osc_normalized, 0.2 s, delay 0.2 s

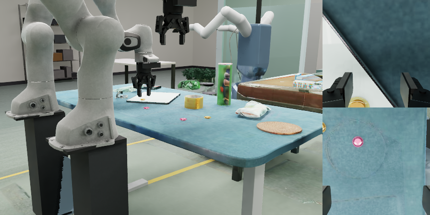R 331 -253 307, 0 1 -100, -100 3 0, 85. L 455 96 55, 0 0 -100, -100 3 0, 45. Camera -483 -1158 326, 63 75 -22, 77 -64 0

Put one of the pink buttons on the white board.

[0.000, 0.000, 0.000, 0.000, 0.000, 0.000, -1.00, -0.087, -0.155, -0.010, 0.000, 0.000, 0.000, -0.07]
